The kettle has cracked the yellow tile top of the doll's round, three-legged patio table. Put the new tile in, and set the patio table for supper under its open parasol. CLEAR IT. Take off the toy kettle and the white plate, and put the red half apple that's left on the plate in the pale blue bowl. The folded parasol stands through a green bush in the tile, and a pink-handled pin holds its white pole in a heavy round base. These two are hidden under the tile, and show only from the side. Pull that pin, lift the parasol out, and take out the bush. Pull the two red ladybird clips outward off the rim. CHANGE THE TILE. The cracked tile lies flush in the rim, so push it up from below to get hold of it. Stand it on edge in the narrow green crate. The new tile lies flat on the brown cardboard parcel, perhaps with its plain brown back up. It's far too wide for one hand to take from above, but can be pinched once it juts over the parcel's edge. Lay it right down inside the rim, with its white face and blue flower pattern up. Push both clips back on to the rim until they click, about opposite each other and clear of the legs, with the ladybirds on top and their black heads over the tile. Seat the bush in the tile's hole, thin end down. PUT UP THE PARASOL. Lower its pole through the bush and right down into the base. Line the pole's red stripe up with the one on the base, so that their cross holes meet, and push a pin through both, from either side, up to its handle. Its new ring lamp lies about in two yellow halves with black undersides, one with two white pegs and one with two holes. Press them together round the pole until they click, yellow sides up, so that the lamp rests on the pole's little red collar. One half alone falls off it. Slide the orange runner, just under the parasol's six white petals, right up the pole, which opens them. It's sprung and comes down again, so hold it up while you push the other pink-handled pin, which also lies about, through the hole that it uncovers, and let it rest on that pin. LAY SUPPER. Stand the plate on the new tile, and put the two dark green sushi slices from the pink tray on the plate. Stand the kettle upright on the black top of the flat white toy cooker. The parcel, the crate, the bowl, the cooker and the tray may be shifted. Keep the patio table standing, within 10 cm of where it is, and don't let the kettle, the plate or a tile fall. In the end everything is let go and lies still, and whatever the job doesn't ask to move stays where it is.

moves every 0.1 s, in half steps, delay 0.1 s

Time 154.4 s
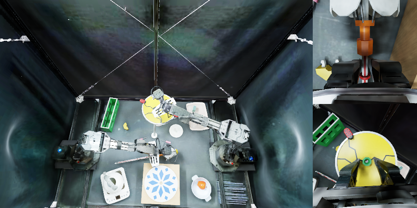C563 R509752371468582547582499557044 L501804304509600501484500599010

R500500500500500500500
R500500500
R500504500
hold
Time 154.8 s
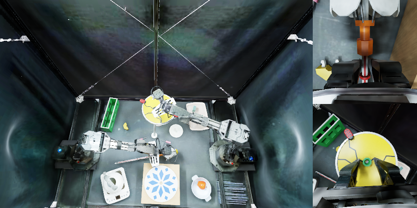C563 R508752372467582547582500557044 L501804304509600501484500599010

hold
hold
R503504499500500500460 L500500500501500498523
R503502499500500500460 L500498500501500498523
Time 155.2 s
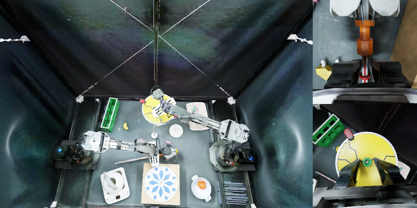C563 R508752372467582547582500557037 L501804304509600501484500599012

R502504501500500500471 L500498500501500498517
R503504499500500500474
R503500499500500500474
R503502499500500500474 L496500499
